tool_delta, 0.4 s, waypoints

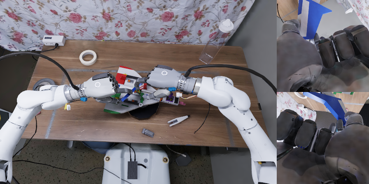R 20 596 286, -53 85 -3, 62 36 -70, 29, tips -39 -148 233, -35 -185 234, -13 -144 135, 8 -147 132, 28 -154 129. L -46 626 281, 61 75 26, 65 -66 38, 38, tips -62 142 225, -63 192 226, -25 147 126, -5 154 128, 13 161 121. Camera 947, 1 90 43, 100 -1 0

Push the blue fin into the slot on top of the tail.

R500500508500500500503t500500500i500500500r500500500 L473518502499495510462t500500500i500500500
